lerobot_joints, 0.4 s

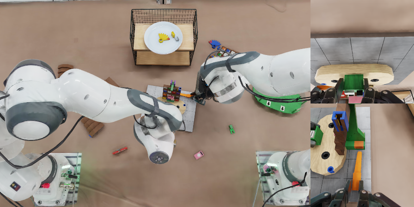R joints 45 19 3 -137 100 164 -128, 349 -138 35, 10 50 -86, 98 -19 0, 15. L joints -39 34 -37 -125 98 125 41, 271 -10 49, 70 -14 -70, 20 98 1, 35. Camera -41 28 1065, 32 2 -95, -1 -100 -3
{"right_j1.pos": 44.9, "right_j2.pos": 18.8, "right_j3.pos": 3.3, "right_j4.pos": -137.4, "right_j5.pos": 99.8, "right_j6.pos": 164.1, "right_j7.pos": -128.0, "right_grip.pos": 18, "left_j1.pos": -39.4, "left_j2.pos": 33.5, "left_j3.pos": -36.6, "left_j4.pos": -124.5, "left_j5.pos": 98.2, "left_j6.pos": 124.7, "left_j7.pos": 41.5, "left_grip.pos": 42}

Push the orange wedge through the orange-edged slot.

{"right_j1.pos": 45.0, "right_j2.pos": 18.1, "right_j3.pos": 3.4, "right_j4.pos": -137.7, "right_j5.pos": 99.7, "right_j6.pos": 164.3, "right_j7.pos": -127.7, "right_grip.pos": 0, "left_j1.pos": -39.4, "left_j2.pos": 34.1, "left_j3.pos": -36.5, "left_j4.pos": -124.1, "left_j5.pos": 98.4, "left_j6.pos": 125.0, "left_j7.pos": 41.6, "left_grip.pos": 0}
